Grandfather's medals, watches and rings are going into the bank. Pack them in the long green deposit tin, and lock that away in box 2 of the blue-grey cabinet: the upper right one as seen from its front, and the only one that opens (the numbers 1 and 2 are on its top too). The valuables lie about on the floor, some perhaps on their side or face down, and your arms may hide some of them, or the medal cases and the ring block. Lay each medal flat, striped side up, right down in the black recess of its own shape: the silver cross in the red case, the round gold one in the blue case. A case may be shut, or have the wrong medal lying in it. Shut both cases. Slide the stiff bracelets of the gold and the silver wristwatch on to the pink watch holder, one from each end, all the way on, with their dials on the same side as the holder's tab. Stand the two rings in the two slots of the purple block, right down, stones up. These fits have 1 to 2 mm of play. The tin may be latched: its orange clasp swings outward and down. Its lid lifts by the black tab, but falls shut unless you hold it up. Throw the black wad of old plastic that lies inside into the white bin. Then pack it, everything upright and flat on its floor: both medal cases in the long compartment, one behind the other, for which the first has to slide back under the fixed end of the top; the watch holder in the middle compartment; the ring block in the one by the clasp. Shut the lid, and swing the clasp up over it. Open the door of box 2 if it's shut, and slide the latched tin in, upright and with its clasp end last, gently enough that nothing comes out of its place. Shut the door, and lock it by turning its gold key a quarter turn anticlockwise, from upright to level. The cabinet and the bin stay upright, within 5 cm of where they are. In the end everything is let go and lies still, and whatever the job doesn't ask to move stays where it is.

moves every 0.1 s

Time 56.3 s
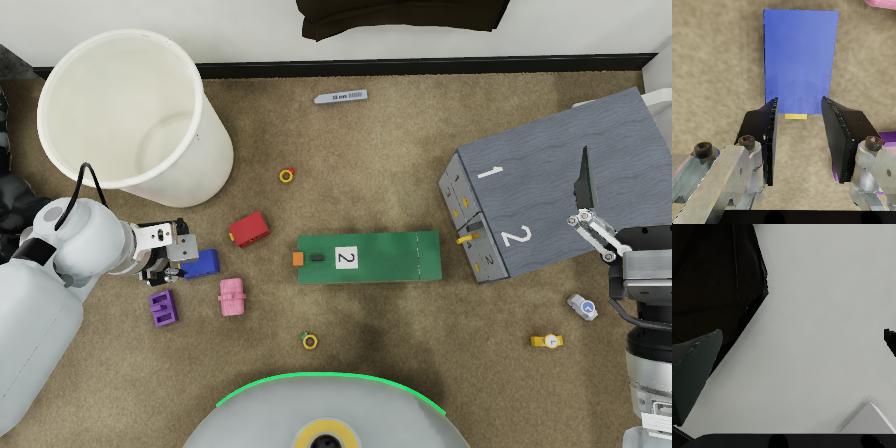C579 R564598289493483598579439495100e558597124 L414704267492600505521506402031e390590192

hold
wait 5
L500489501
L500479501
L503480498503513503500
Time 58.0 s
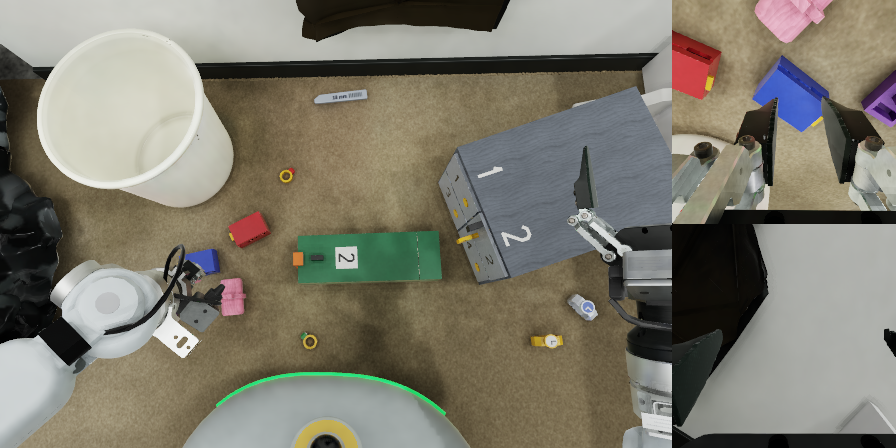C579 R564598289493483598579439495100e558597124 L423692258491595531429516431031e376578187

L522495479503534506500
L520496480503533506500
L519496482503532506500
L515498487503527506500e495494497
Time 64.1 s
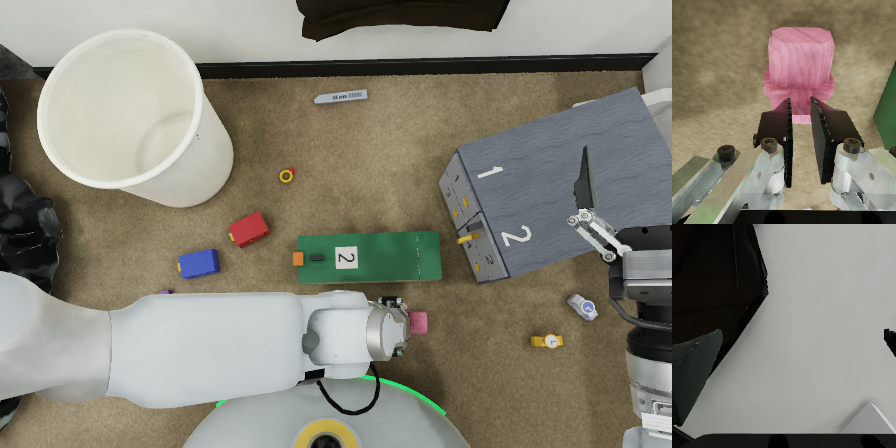C579 R564598289493483598579439495100e558597124 L513705245541591493505506600016e420577239

L500501497
L500501496
L500501496
L500501497
hold
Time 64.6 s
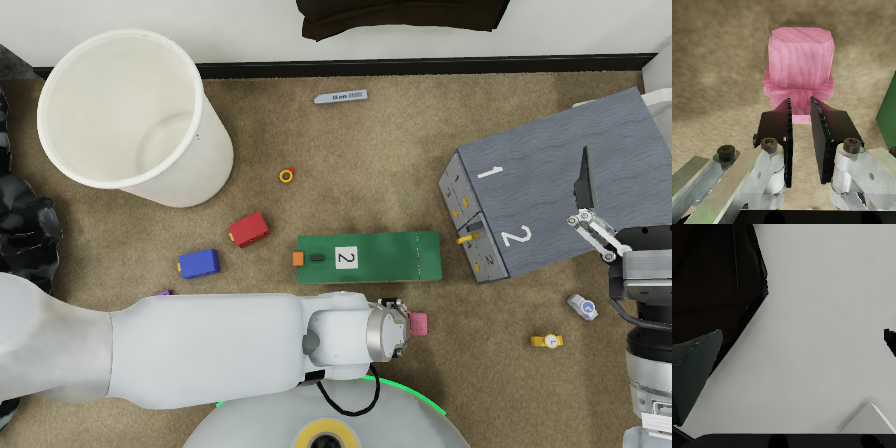C579 R564598289493483598579439495100e558597124 L513705244541591492504506600016e420577238

hold
hold
L500500500500500500521
L500500500500500500521
L500500500500500500517
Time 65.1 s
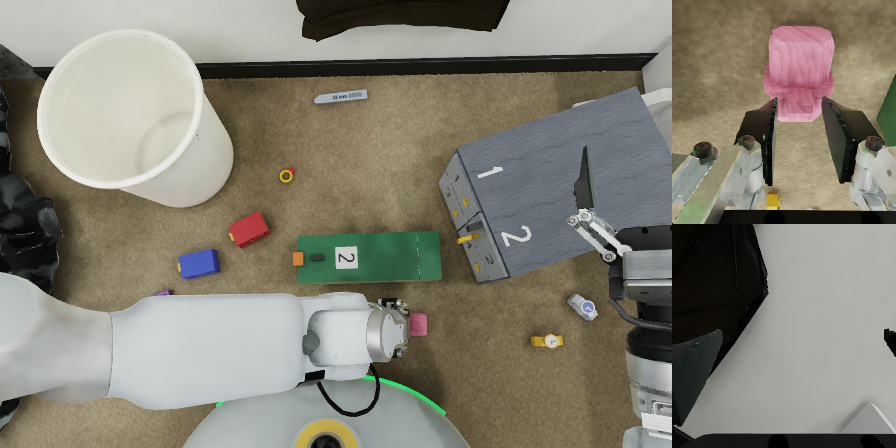C579 R564598289493483598579439495100e558597124 L513705244541591492505506600033e420577238

L500500500500500500505
hold
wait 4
L498491500
L497481500
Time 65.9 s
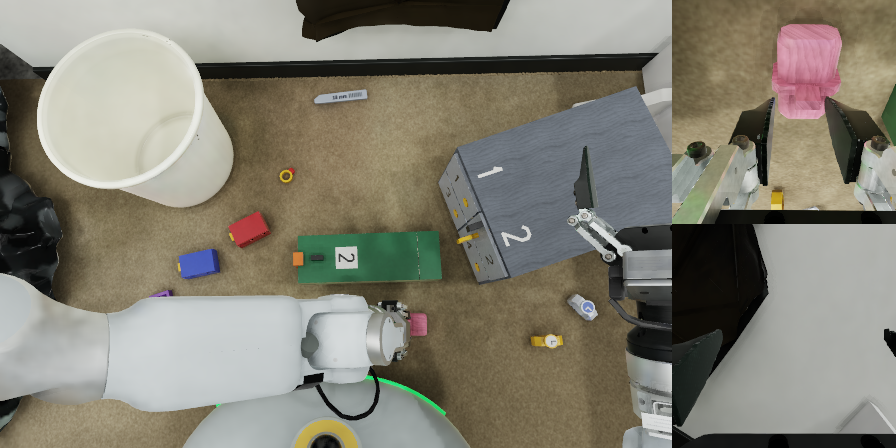C579 R564598289493483598579439495100e558597124 L513703243540591491505507600035e418576238

L490472505499496500500
L484466507498492498500
L466468509496483497500e456477493
L451472510494476497500e446475484
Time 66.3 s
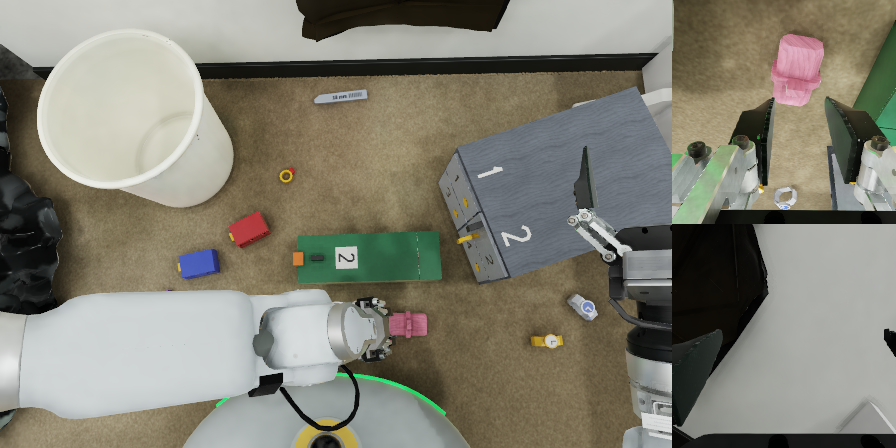C579 R564598289493483598579439495100e558597124 L502692244544590494487513598035e404570236

L440479509495474498500
L438483507496474499500
L438488501495474500500
L438490501496474500500
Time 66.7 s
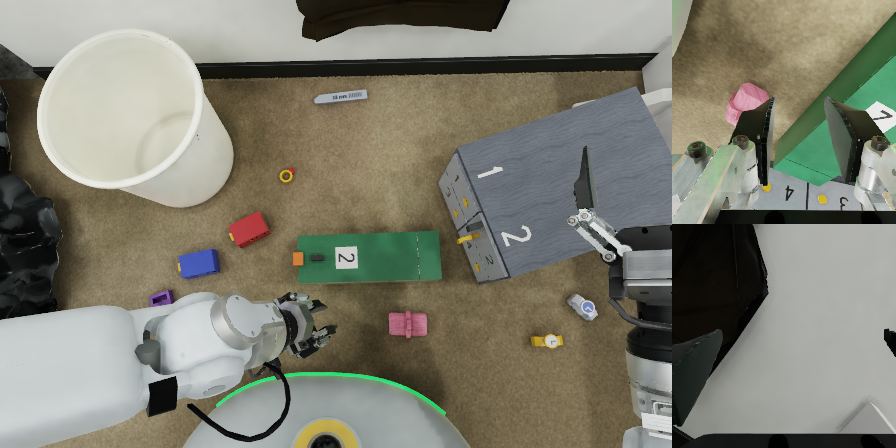C579 R564598289493483598579439495100e558597124 L475686247544589505451519585035e382562224

L436493501497474501500e464478465
L435495500496473503500e469477466
L435496499496474504500
L435496500497474503500
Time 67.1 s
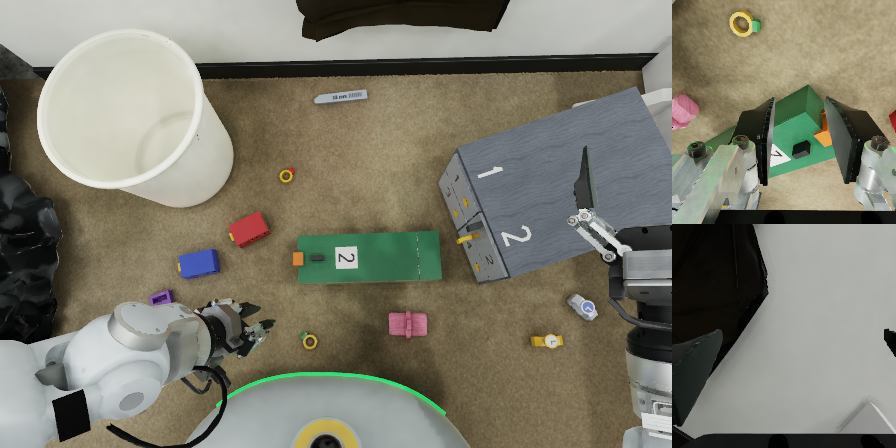C579 R564598289493483598579439495100e558597124 L449684246537592516422521559035e369553210

L434498500497474504500
L433500500497473505500
L435502500498472505500
L433503500497472505500
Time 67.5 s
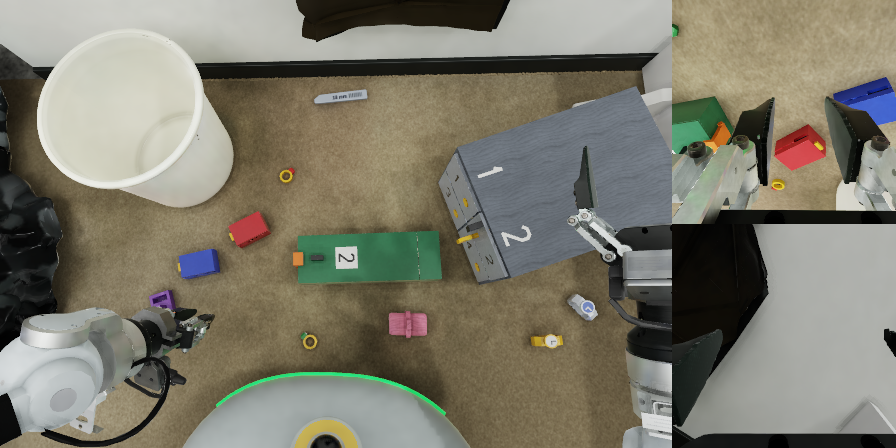C579 R564598289493483598579439495100e558597124 L423684245523594524404517523035e363547200

L434508500497471505500
L435511503497471506500e496499484
L448514500497475506500e499506490
L459515502498478505500
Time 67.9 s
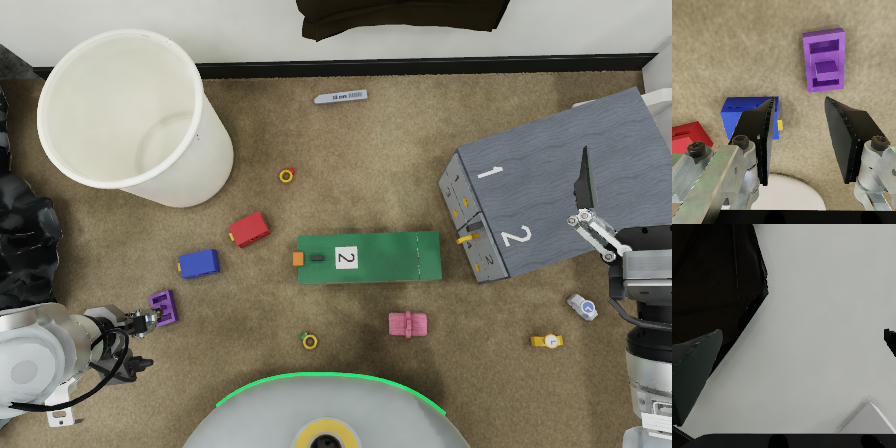C579 R564598289493483598579439495100e558597124 L401689245506596526402510484035e361546195

L476513501498485503500
L485510503499490503500
L492505502500495501500
L497502501
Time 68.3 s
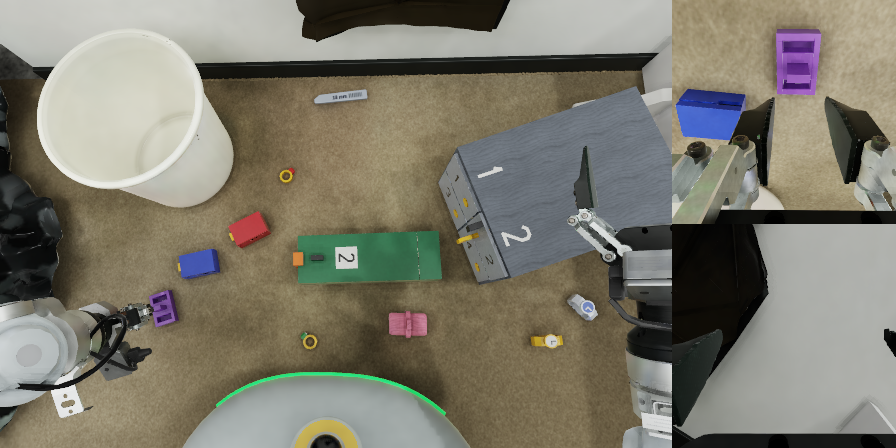C579 R564598289493483598579439495100e558597124 L397692245500597525404507472035e362548196

L498500501
L498500501
L498500501
L498500501
hold
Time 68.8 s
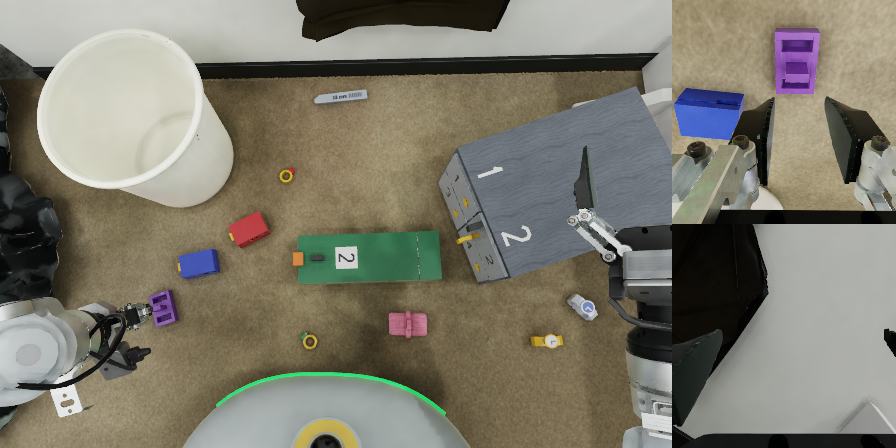C579 R564598289493483598579439495100e558597124 L397692245500597525404507472035e362548196

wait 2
L499509501
L499519502
L499528503
L498533502
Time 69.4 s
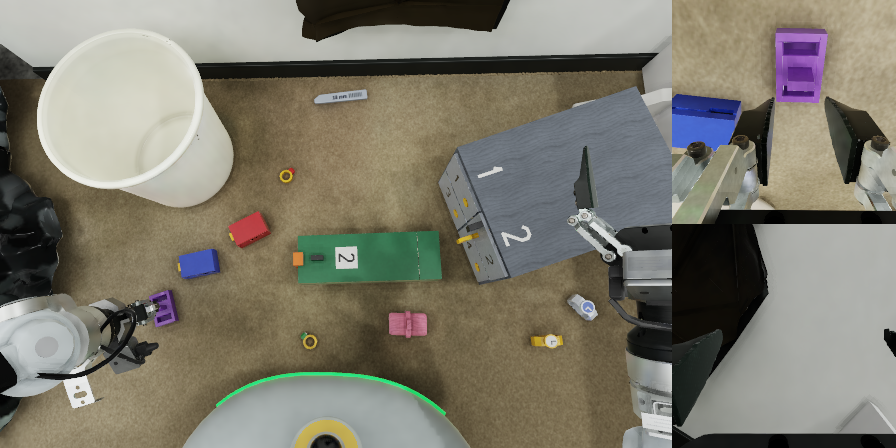C579 R564598289493483598579439495100e558597124 L396700247501597526405508471035e364553198

L497527501
L498520499
L498510500
L500504499
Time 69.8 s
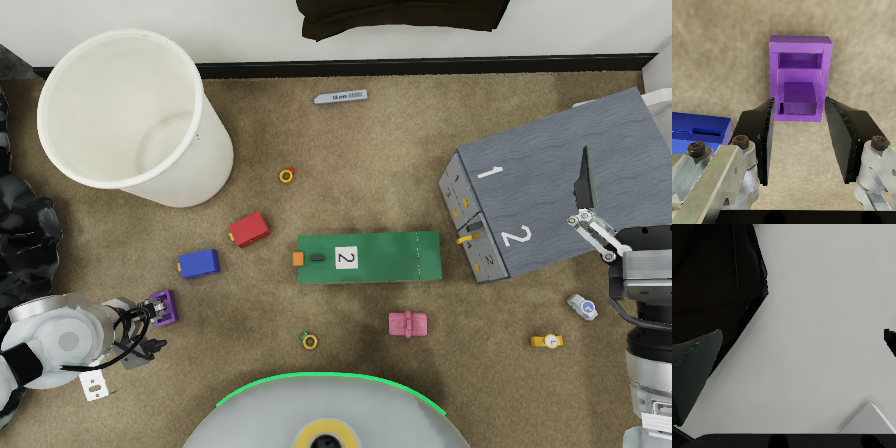C579 R564598289493483598579439495100e558597124 L396706247500597525405508471035e367558200

hold
hold
L501501499500500500473
L501501499500500500473
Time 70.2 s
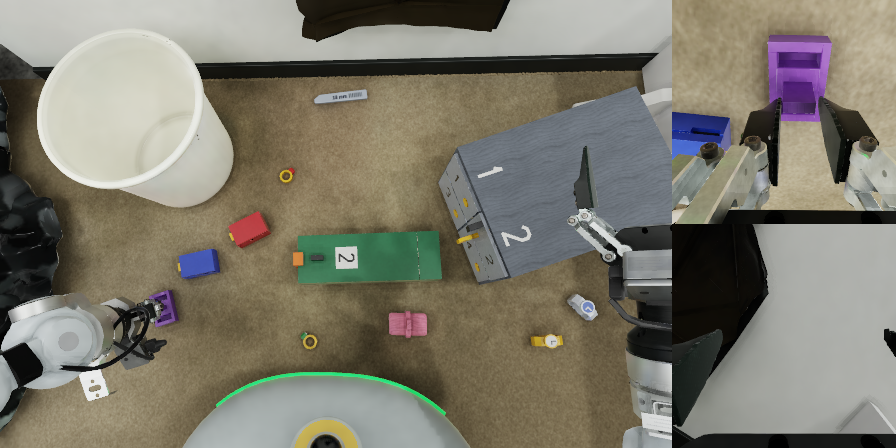C579 R564598289493483598579439495100e558597124 L396707247500597525405508471023e367558200

L501500499500500500482
L501500499500500500490
L500500500500500500490
L500500500500500500490
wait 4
L500490500
L500480500
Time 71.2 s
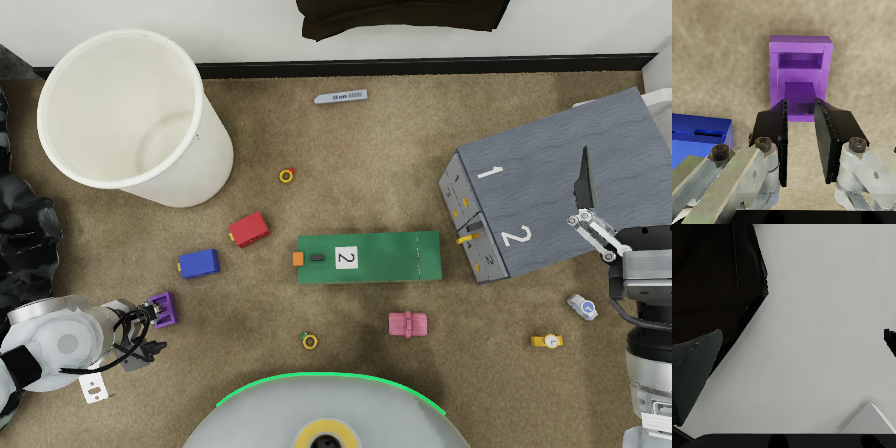C579 R564598289493483598579439495100e558597124 L396705246500597525405507471020e366557200

L506475503500506500490
L513475507501512500490
L533481510501523500490
L547487511500531500490
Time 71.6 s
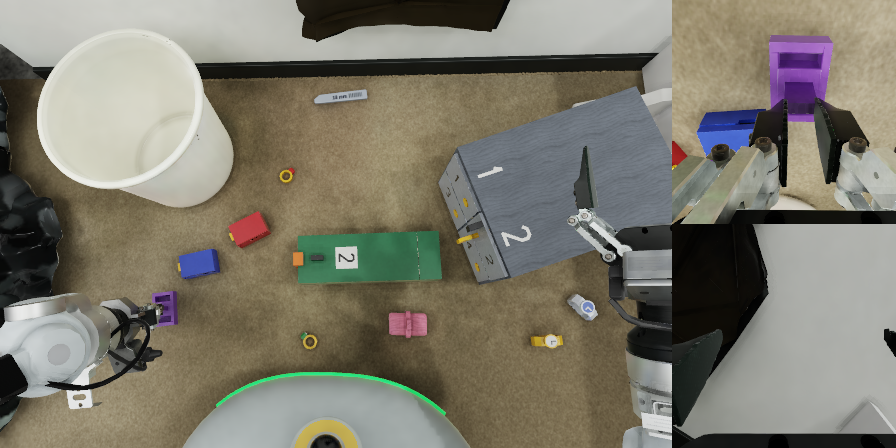C579 R564598289493483598579439495100e558597124 L403697247505597524400506496020e365553200

L560492513500534499490
L564495514501535499490
L562499513501535499490
L559501512500535499490e518515526
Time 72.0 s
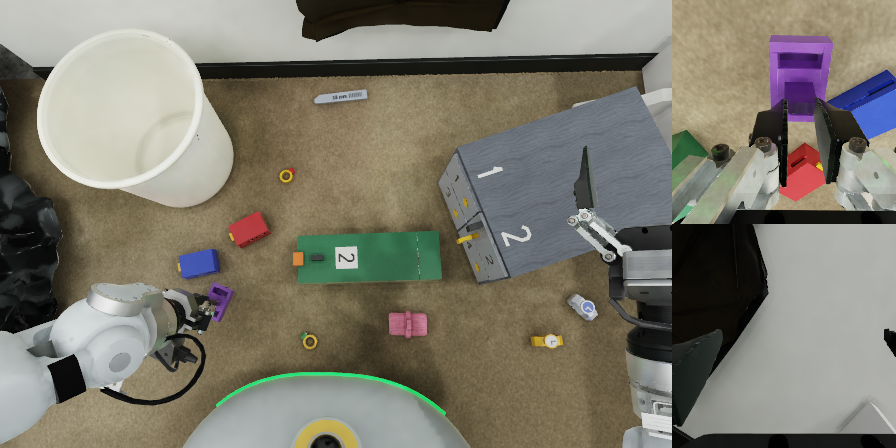C579 R564598289493483598579439495100e558597124 L428696252517597518412507547020e371558210

L545504510500530499490e518511525
L534508510500526500490
L515516507500516501490
L506521506501507500490
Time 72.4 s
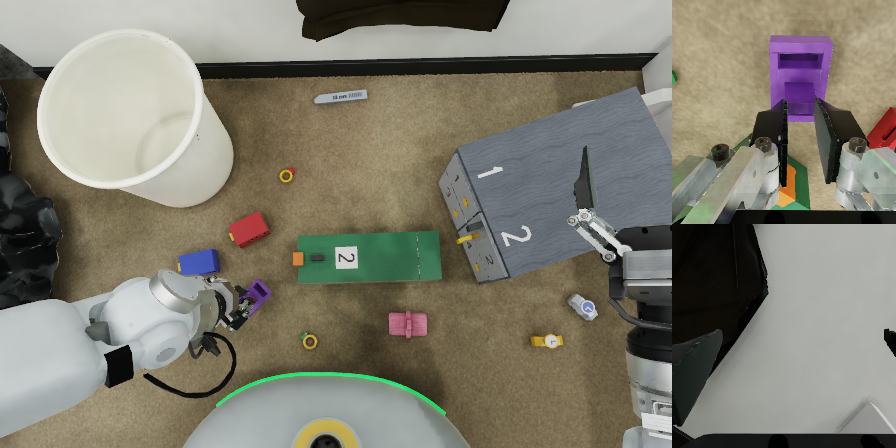C579 R564598289493483598579439495100e558597124 L441701255523597512431508572020e378562218

L497520503
L497516500
L498508500e505501507
L498502501e503498507
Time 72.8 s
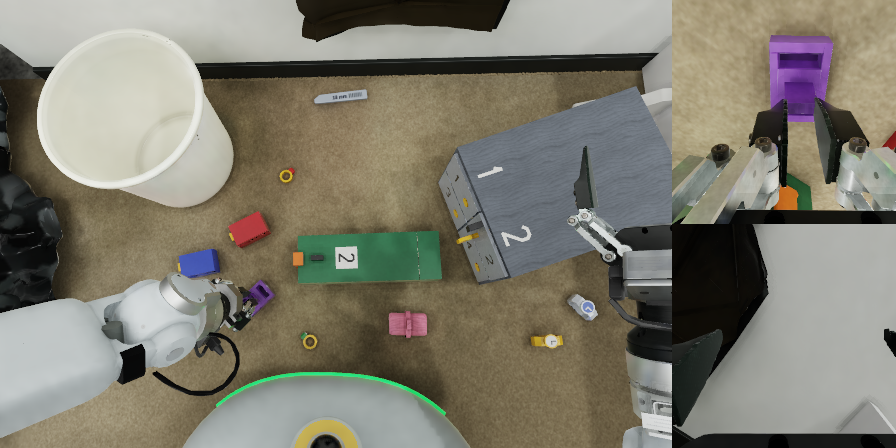C579 R564598289493483598579439495100e558597124 L440706255523597511432508573020e381565220

L498499504
L499499505
L500499504
L499498504
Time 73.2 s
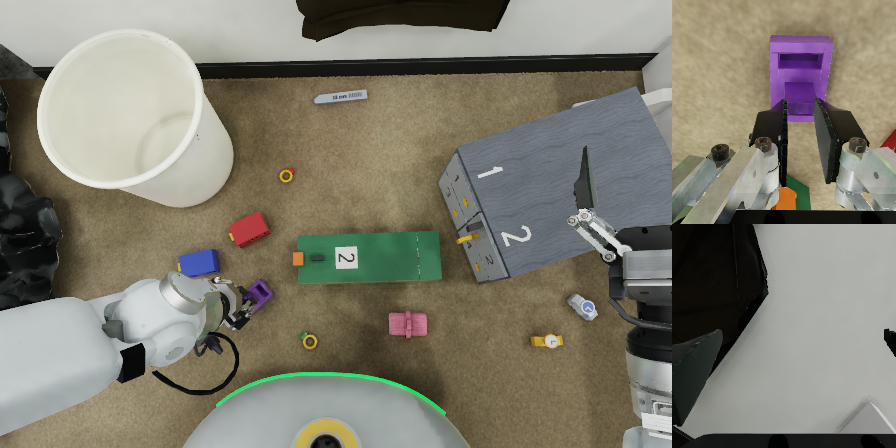C579 R564598289493483598579439495100e558597124 L440706255523597512432507573020e381564220

L499499503
L500499502
hold
hold
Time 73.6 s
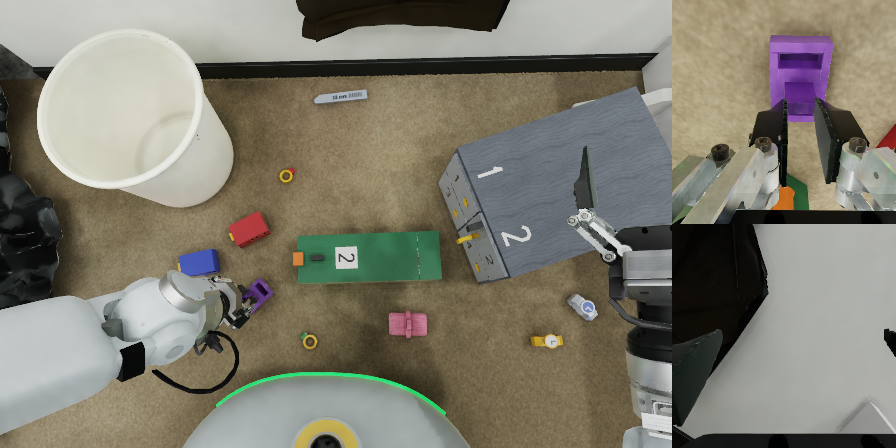C579 R564598289493483598579439495100e558597124 L440706256523597512432507573020e381564221

L499500500500500500527
L500500500500500500527
L500500500500500500520
L500500500500500500505
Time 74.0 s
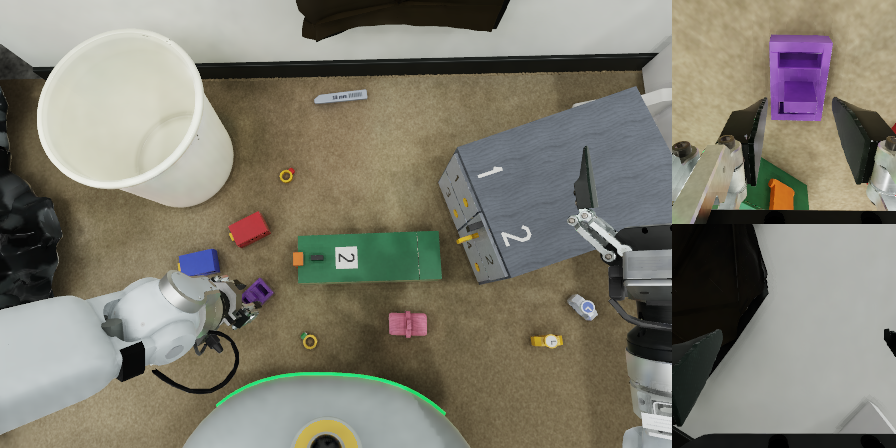C579 R564598289493483598579439495100e558597124 L440706256523597512432507573045e381564221

hold
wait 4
L499490500
L499481499
L500476499498496499500
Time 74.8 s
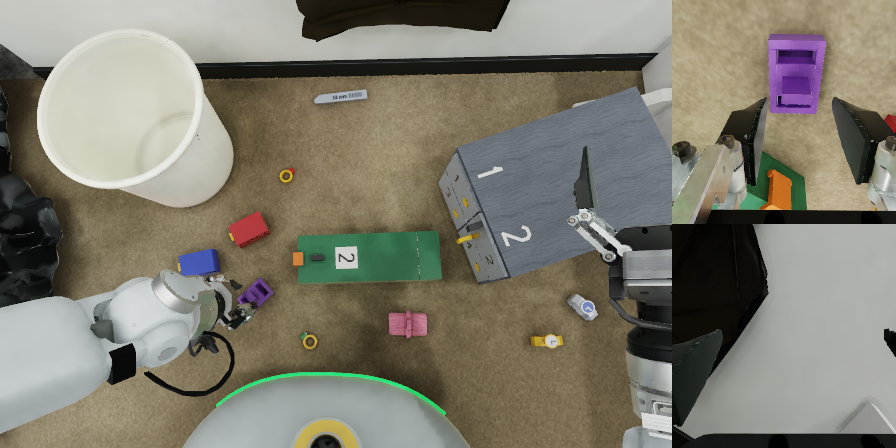C579 R564598289493483598579439495100e558597124 L439703255522597512432507573045e379562220

L503477497496492498500
L507483495492483497500
L510490492488475495500e500498503
L514495490486472495500e504502506
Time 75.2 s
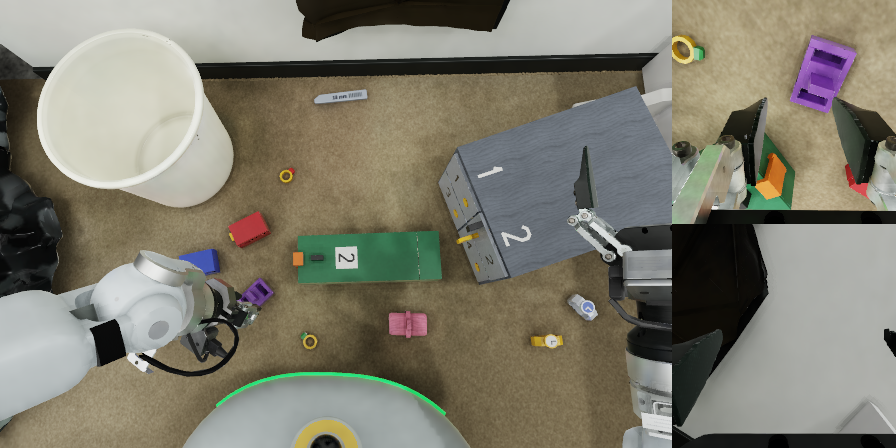C579 R564598289493483598579439495100e558597124 L442696250525597503414521547045e377560219

L512498491485472497500
L516499491483472498500
L517502488482472498500
L518503489481473498500
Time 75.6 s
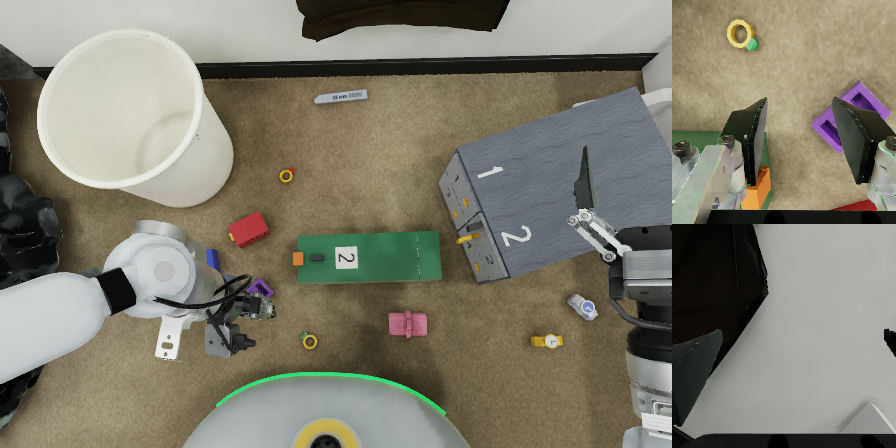C579 R564598289493483598579439495100e558597124 L450694243529595489404530500045e381563221

L516505489480473499500e515511511
L516506490480474500500e517511512
L514507491480475501500
L514509492480474500500
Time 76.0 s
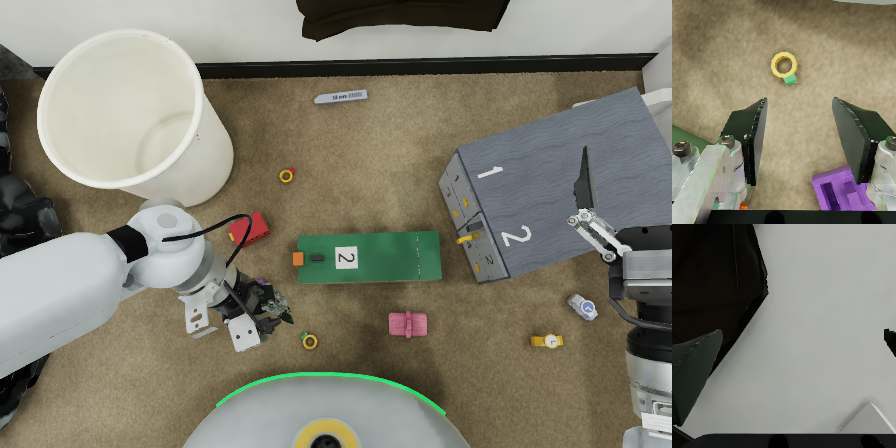C579 R564598289493483598579439495100e558597124 L459695238537589473414523455045e387569224

L514511491480475500500
L509512491483479501500
L507511494486482501500
L503509495490487501500
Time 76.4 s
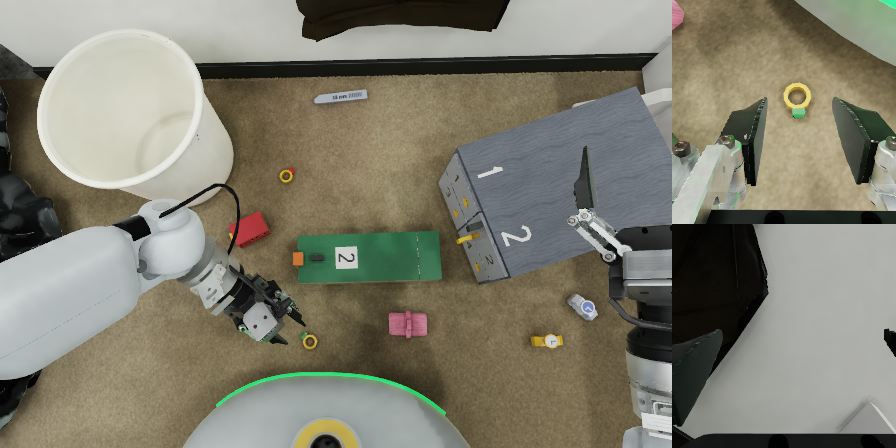C579 R564598289493483598579439495100e558597124 L465697235546582465431509428045e393574224

L501508496493492501500
L501504497496496500500
L501502498
L500501498
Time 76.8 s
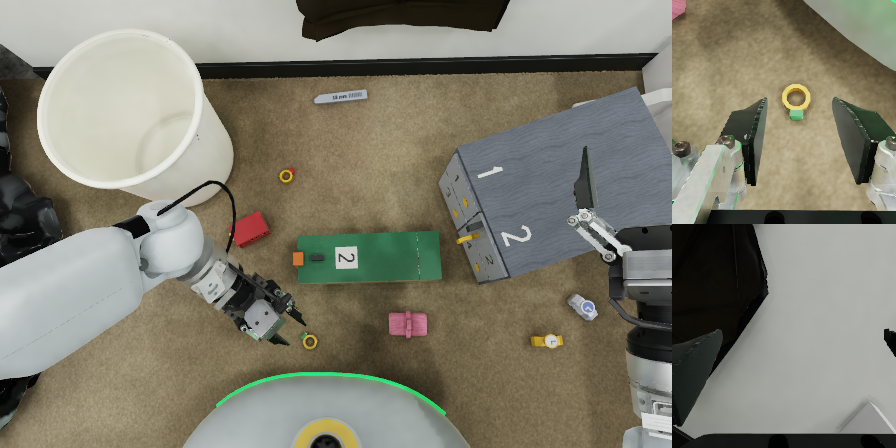C579 R564598289493483598579439495100e558597124 L465698235547581464435505425045e394576224

L501501497
L501501497
L501501497
L501501498
hold
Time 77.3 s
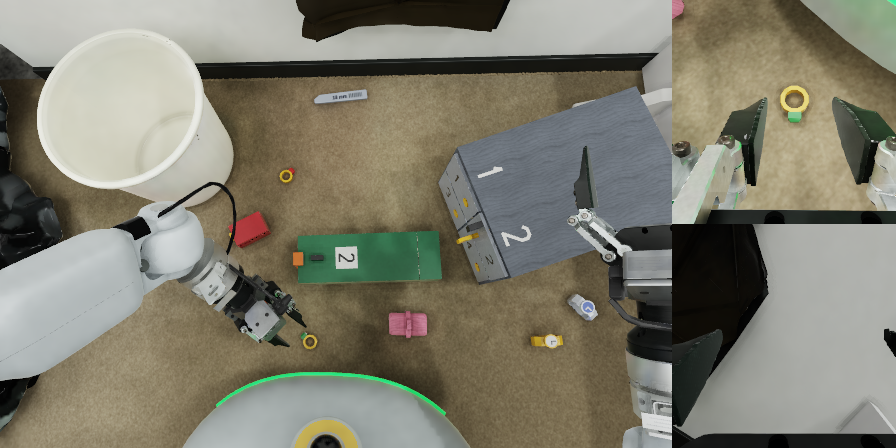C579 R564598289493483598579439495100e558597124 L465698234547581464435505424045e395577223

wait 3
L502509498
L504518497500499500500
L506527494
L505531492500499501500
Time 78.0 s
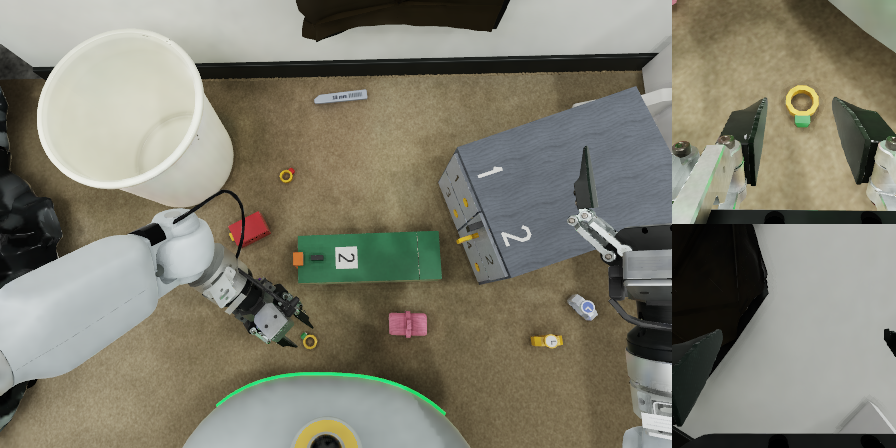C579 R564598289493483598579439495100e558597124 L468706233548580465436505424045e399581223

L503526493
L501519494
L498510498
L498504498
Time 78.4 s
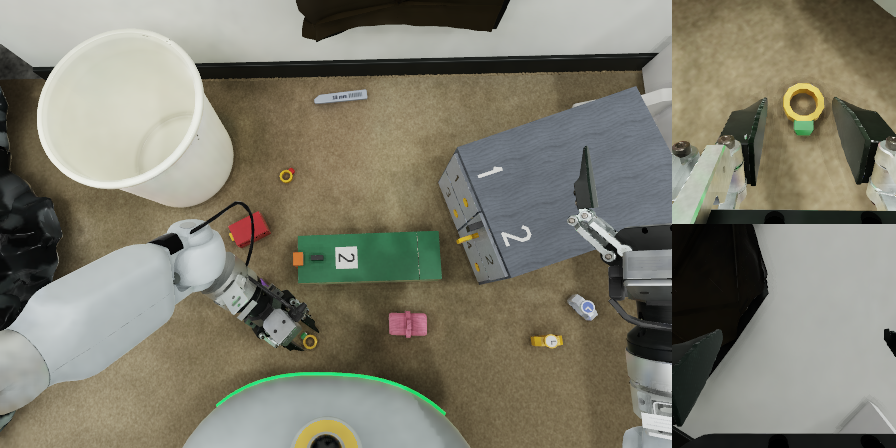C579 R564598289493483598579439495100e558597124 L469712231548580465436505423045e404585223

L498502500
L498501499
hold
hold
hold
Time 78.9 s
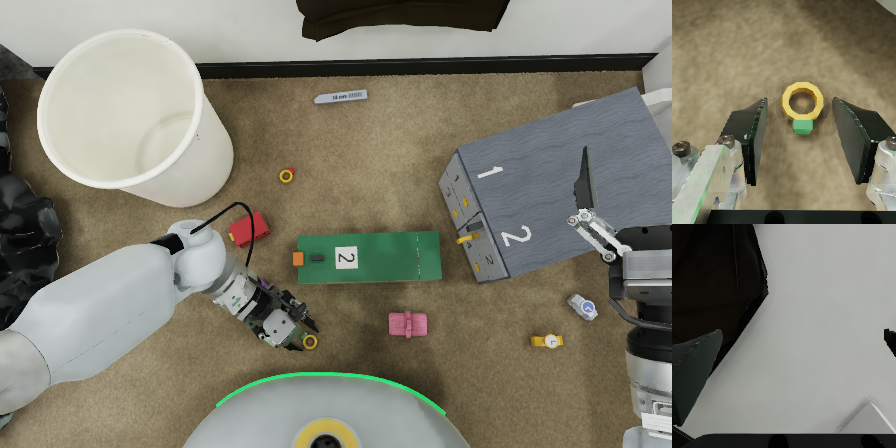C579 R564598289493483598579439495100e558597124 L469712231548580465436505423045e404585223

L499500500500500500469
L499500500500500500469
L499500500500500500479
L499500500500500500490
